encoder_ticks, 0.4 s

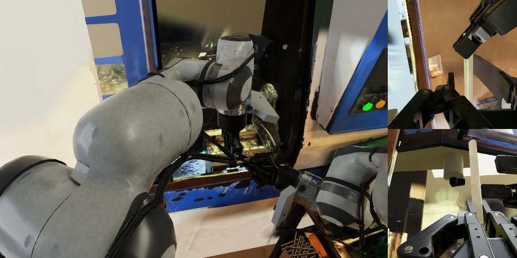R joints 20 -16 -19 -162 107 110 -58, 414 22 310, 37 92 -6, 9 3 100, 13. L joints -9 -17 -8 -129 -9 104 -124, 395 57 335, -16 -8 -98, -93 -33 17, 55. Camera -122 53 966, 69 15 -71, 21 -98 0
2279,1871,1829,203,3262,3295,1389,13,1948,1849,1960,578,1942,3230,642,55

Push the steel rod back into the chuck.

2297,1895,1845,237,3286,3315,1409,0,1942,1813,1956,631,2038,3161,757,55
